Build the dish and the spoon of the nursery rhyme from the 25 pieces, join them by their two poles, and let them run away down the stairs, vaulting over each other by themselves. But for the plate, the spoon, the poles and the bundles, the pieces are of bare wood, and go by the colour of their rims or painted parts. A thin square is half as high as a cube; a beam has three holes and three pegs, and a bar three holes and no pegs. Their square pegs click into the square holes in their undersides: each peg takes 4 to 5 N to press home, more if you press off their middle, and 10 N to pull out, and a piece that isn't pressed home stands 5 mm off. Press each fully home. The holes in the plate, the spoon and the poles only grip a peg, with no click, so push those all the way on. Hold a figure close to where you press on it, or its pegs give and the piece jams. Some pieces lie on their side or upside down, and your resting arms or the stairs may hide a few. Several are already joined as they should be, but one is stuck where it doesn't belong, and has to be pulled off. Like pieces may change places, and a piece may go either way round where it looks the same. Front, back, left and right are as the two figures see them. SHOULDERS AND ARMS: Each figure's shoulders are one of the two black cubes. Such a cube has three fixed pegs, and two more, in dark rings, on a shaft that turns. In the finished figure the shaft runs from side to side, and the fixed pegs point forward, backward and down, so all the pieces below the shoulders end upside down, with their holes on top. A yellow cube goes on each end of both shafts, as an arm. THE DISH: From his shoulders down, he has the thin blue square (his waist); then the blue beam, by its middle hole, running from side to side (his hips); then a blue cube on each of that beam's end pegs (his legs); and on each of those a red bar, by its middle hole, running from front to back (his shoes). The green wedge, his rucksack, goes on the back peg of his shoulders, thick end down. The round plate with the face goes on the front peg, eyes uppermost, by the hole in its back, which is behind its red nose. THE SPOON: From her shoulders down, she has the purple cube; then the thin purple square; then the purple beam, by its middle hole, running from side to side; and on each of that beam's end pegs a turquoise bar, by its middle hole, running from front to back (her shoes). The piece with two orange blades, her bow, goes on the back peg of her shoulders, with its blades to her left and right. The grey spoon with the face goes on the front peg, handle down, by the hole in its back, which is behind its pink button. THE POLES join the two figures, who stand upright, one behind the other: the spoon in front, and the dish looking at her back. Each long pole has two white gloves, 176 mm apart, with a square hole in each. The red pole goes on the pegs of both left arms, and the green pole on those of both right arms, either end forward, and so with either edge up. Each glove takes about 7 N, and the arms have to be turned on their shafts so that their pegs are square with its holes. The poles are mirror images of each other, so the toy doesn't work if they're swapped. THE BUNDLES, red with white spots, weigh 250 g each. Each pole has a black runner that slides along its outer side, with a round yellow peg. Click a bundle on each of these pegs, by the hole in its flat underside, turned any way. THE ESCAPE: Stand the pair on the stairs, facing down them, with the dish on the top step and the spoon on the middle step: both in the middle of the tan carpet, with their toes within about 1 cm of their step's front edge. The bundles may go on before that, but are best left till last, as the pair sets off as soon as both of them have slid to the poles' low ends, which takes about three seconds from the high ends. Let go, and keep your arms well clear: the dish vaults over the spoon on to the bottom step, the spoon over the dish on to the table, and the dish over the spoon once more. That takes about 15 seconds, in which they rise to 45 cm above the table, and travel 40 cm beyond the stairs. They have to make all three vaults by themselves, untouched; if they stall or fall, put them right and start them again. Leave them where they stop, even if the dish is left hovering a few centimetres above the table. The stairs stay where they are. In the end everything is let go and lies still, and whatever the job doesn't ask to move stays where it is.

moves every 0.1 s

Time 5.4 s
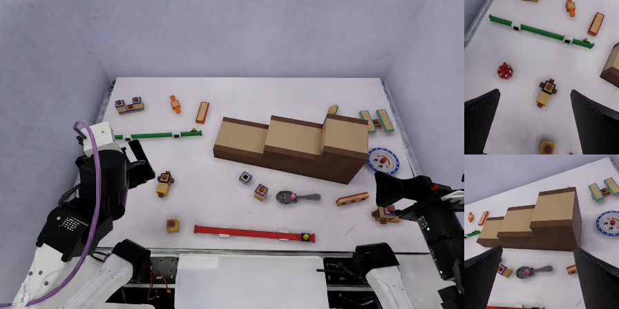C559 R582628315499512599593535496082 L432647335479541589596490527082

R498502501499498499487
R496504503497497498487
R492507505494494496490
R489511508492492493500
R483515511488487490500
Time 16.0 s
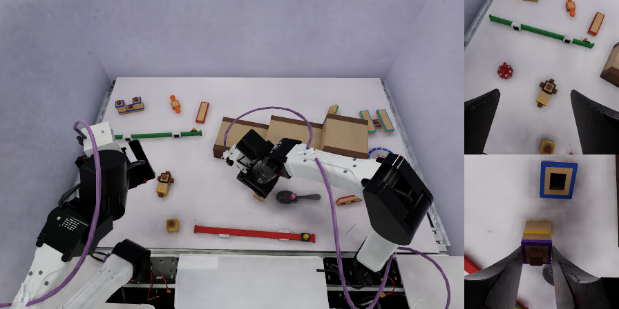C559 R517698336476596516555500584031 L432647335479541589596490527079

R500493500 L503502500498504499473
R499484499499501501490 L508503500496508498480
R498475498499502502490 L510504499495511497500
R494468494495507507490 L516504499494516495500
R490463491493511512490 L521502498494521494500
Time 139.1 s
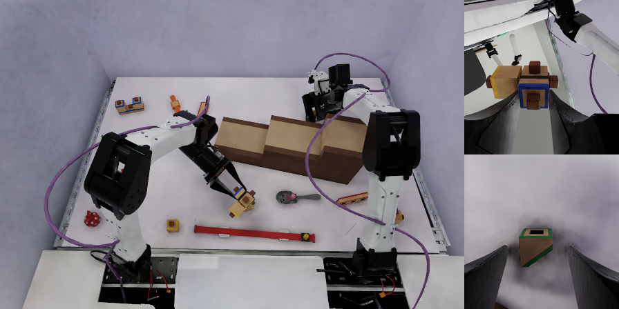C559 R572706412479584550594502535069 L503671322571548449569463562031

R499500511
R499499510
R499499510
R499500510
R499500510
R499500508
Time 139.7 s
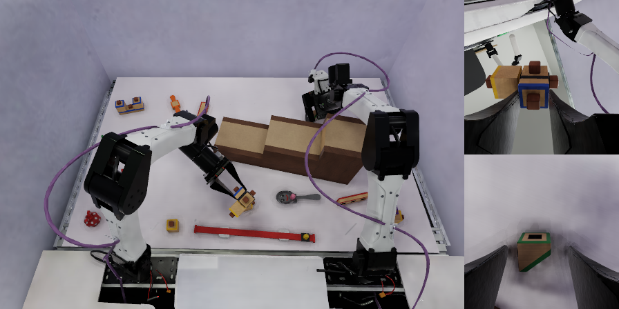C559 R572706414479583551594502535069 L503671322571548449569462562031

R500500506
R500499506
R500500505
R499499505
R499500505
R500500505
R500500505
R500500505
R499500505
R499500505
R499500505
R498499503
R497499501
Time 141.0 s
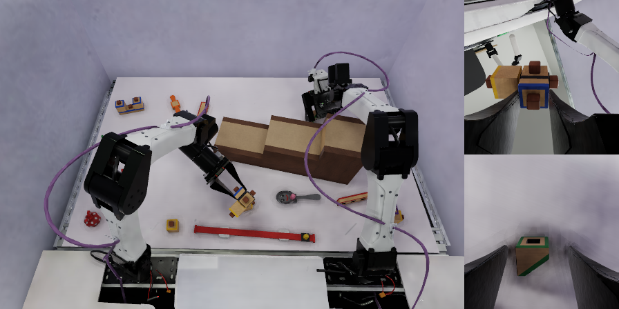C559 R572706415479583552594501535069 L503671322571548449569462562031

R497499500501499499500
R497499500
R496499500
R496499499
R497499499
R497499499
R497499499
R497499499
R497499499
R497499499
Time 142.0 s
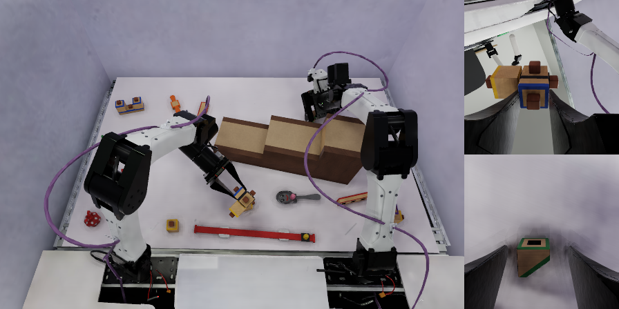C559 R571706415480583553593500536069 L503671322572548449569462562031

R498499499
hold
hold
hold
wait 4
R501500499500500500460
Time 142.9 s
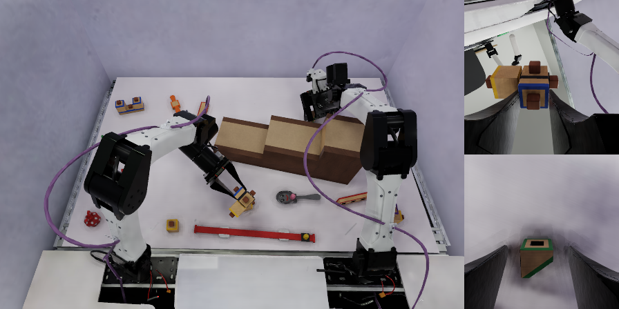C559 R570706415480583553593500536064 L503671322572548449569462562031

R501500499500500500460
R501500499500500500460
R501500499500500500468
R501500499500500500469
R501500499500500500469
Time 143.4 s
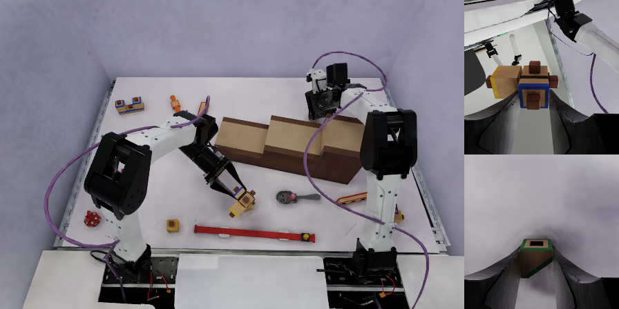C559 R570706415480582553593500536031 L503671322572548449569462562031

R501500499500500500469
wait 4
R500497499 L498502504501499501490
R500494499 L496504509
R499485499499500501490 L494510517500497504490
R498476499 L492515524499495506490
R490464497496502503490 L492514519498495506490
R483451497495504505490 L493513510496497507490
R479446497495506507490 L495510502496499507490
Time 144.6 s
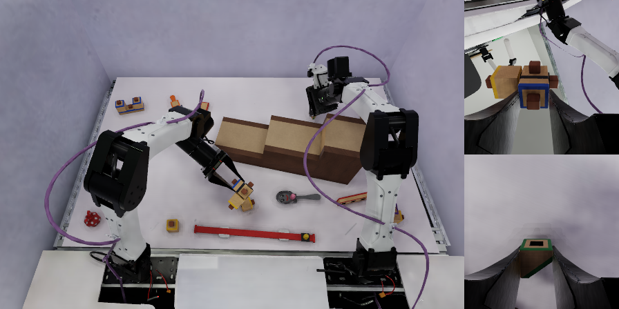C559 R569698416479583552594502535031 L501670327574549453566461564031

R472449490492507509490 L496509500496500506490
R469457480488508509490 L497509501497500506490
R470462476487508509490 L497509501498500505490
R468465472486509510490 L497510502498500505490
R468470468484509510490 L497510502498500505490
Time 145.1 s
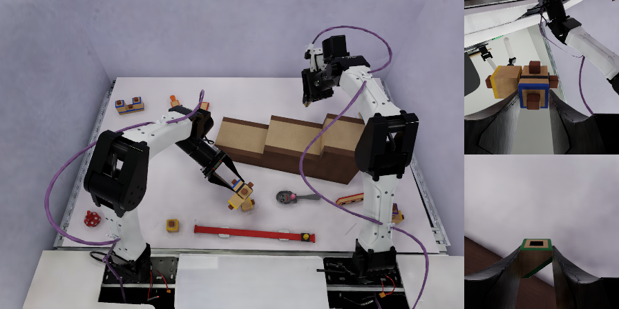C559 R560682414476584549596511527031 L501670327574549453566462565031

R470474467483509510490 L497510502498500505490
R469474464483509510490 L497510501498500505490
R469479461481509509490 L497510502498500505490
R470487459480509508490 L497510502498500505490
R469488456479508508490 L497510501498500505490
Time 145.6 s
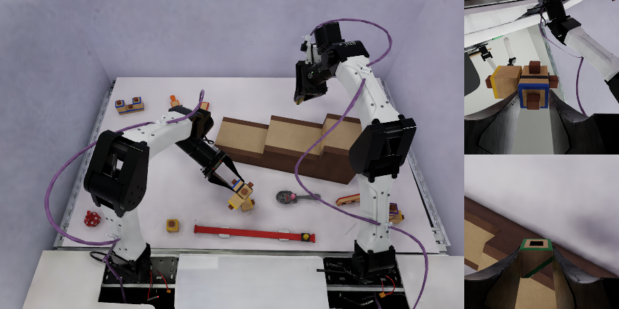C559 R549670405472587541596523517031 L501670327574549453566463565031

R469492454478508508490 L497510501498500505490
R472495454478508507490 L497510501498500505490
R471496453478508507490 L497510501498500505490
R471495451478508506490 L497510501498500505490
R472493453479508506490 L497509501498500504490
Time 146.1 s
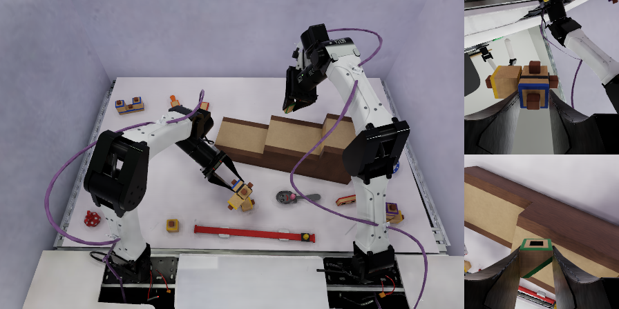C559 R538668392468591526595532504031 L501671327573550453567464565031

R472490450479508506490 L498508501498500503490
R472487449479508506490 L499506502
R475485450480508505490 L499505502
R475484447480508505490 L499504502
R475483444480509504490 L499504502
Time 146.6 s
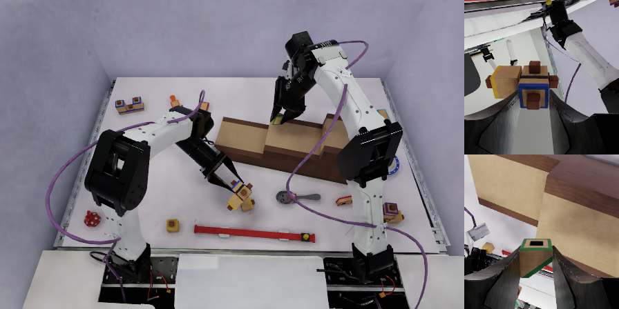C559 R528667379465593511593536491031 L501672327572551453568465565031

R477483446480509504490 L499503502
R477482446481509504490 L499503502
R477482447481509504490 L499503502
R479484448481510504490 L499503501
R479482447481510504490 L499504501
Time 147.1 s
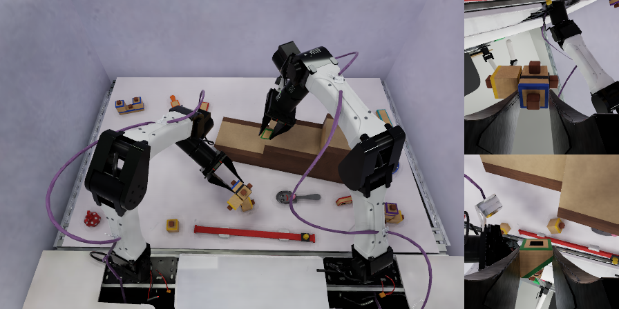C559 R519664364461592499590537478031 L501672327572551452568466565031

R479482447481511504490 L500503501
R480482450482510504490 L500503501
R480481450482511504490 L500503501
R480482450482511504490 L500503501
R481483453483511503490 L500503501
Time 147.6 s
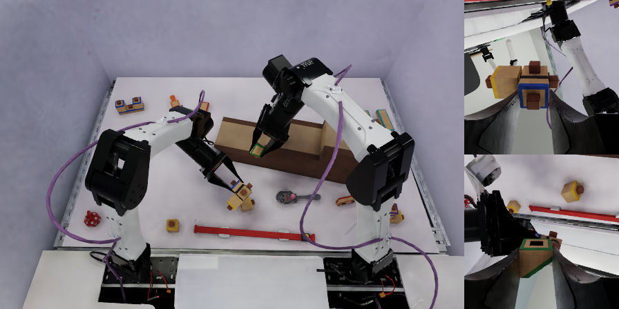C559 R512661347458590487586535463031 L501672327572551452568466565031

R482483451482511503490 L500502501
R482484451482511503490 L500502501
R485486452482511503490
R487487452482511502490
R489488456482511502490
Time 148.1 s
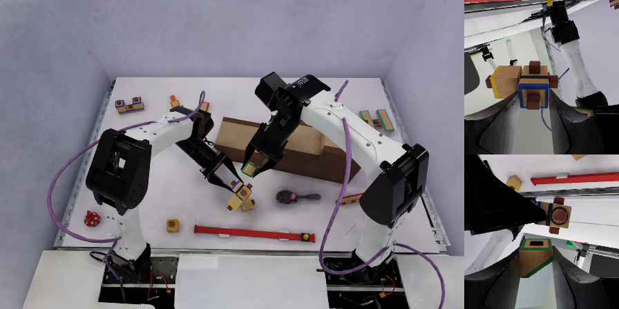C559 R506658331454586478581530449031 L501672327571551452568466565031

R490489460483510502490
R492491466485509502490
R493495473486507501490
R495499477488506501490
R496501481489505500490
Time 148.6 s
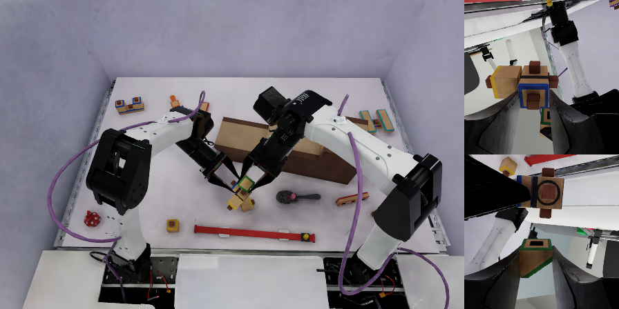C559 R504658321451582472576525440031 L501673327571551452568466565031

R497501483490505500490
R497498486491504501490
R497498490492503501490
R498500492493502501490
R499502494494501500490
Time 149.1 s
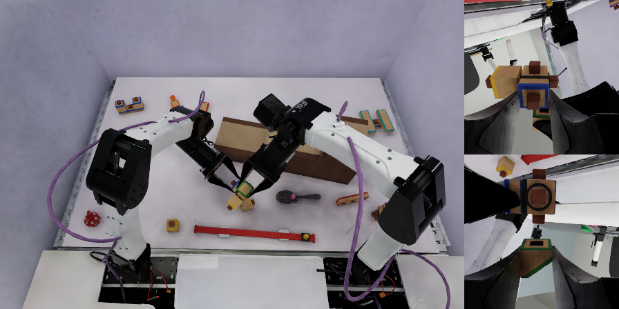C559 R504660319450581470574523437031 L501673327571551452568466565031

R500502494494501500490
R500499494494501500490
R500498494494501500490
R500497494494501500490
R500497494494501500490
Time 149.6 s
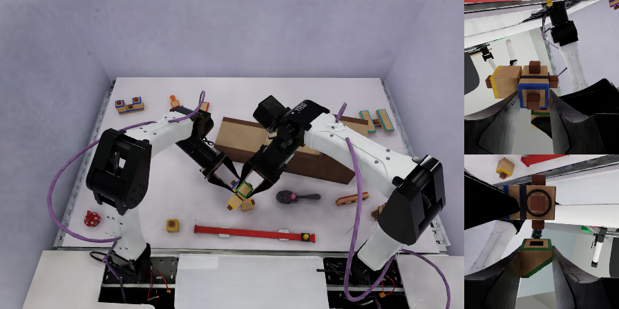C559 R503662319449581470574523437031 L501673327571551452568466565031

R501497494494501499490
R501497493494501499490
R501497493494501499490
R501497493494501499490
R501497494494501499490
R501497494494501499490
R501496494494501499490
R501496493494501499490
R501497493494501499490
R501496494494501499490
R501496494494501499490
R501497494494501499490
R501497493494501499490
R501496493494501499490
R501496494494501499490
R501496494494501499490 L501499500
R501497494494501499490 L501498500
R501497493494501499490 L503495500
R501496493494501499490 L505493499
R501497493494501499490 L505493499
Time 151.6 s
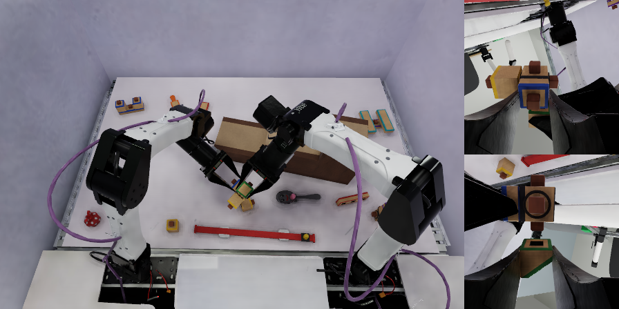C559 R503662319449581470574524437031 L501672328572551453567466566031

R501497494494501499490 L505493497
R501497494494501499490 L503493496
R501497494494501499490 L502492495
R501496493494501499490 L502491494
R501497493494501499490 L502490494
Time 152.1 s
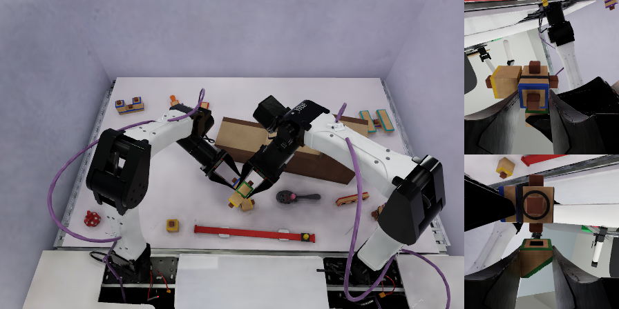C559 R503661319449581470574524437031 L501671329572551453567467566031

R501497494494501499490 L502489493
R501497494494501499490 L502489493
R502497494495501499490 L502489493
R502497494495501499490 L502489493
R502498494495501499490 L502489493
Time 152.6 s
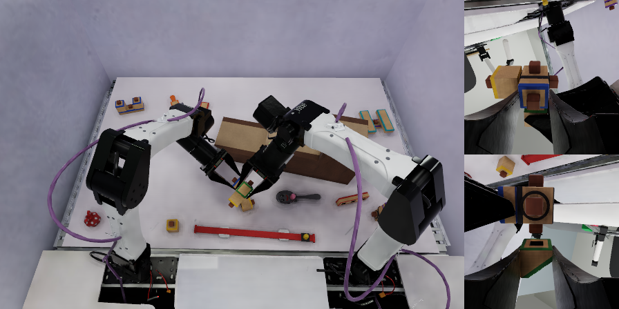C559 R503661319449580470574524437031 L501671329572551453567467567031

R502498494495501499490 L502490493
R502498494495501499490 L502490493
R501497494495501499490 L501490493
R501497495495501499490 L501490495
R501497495496500499490 L501491495
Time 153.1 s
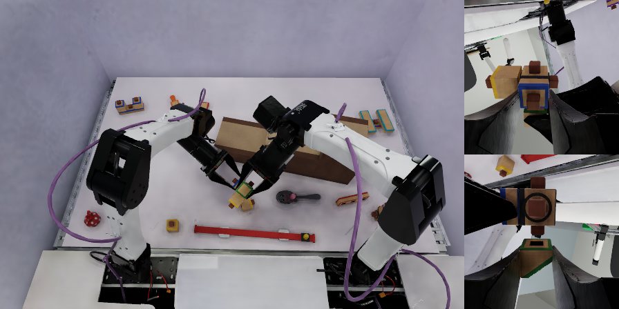C559 R503661319448580469574523436031 L502671328571551452568468567031

R502498496496500498490 L501491496
R502498495496500498490 L501491496
R502498496496500498490 L500491496
R502498496496500499490 L501491495
R501498496496500499490 L501491496
R501498496496500499490 L501491496
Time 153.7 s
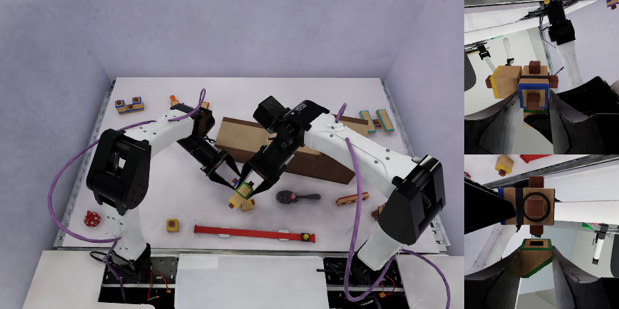C559 R503661319448580469574523436031 L502671328571551452567468567031

R501498496497500499490 L501491496
R501498496497500499490 L501491496
R501498496497500498490 L501491496
R502499497497500498490 L501491496
R502498497497501498490 L501491496
R502498497497500499490 L500492496
R502498497497500499490 L500494497
R502499497497500498490 L500498498
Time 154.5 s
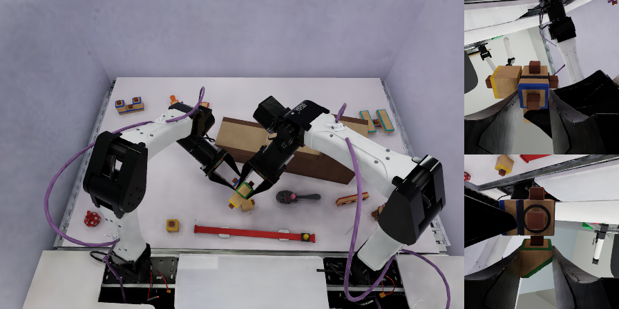C559 R503661319448580469574523436031 L502668327572551453568466566031

R501499496497500498490
R501498496497500498490
R501498497497500499490
R502498497497500499490 L500497499
R502499497497500498490 L499493498
R501499496497500498490 L499494497
R501498496497500498490 L500494498
R501498497497500499490 L500496499
